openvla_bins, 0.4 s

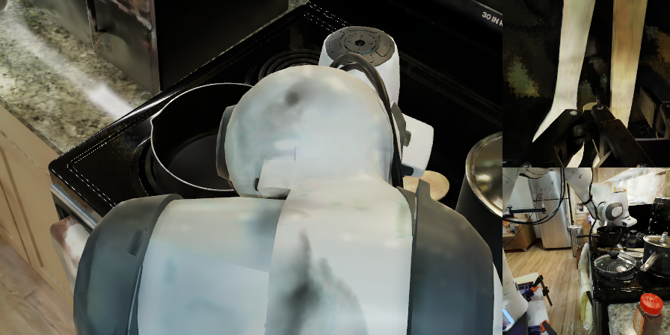R 138 64 1043, 9 54 84, -47 -72 52, 37. Camera 832, 0 -68 -74

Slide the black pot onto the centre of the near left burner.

129 110 109 128 128 128 104
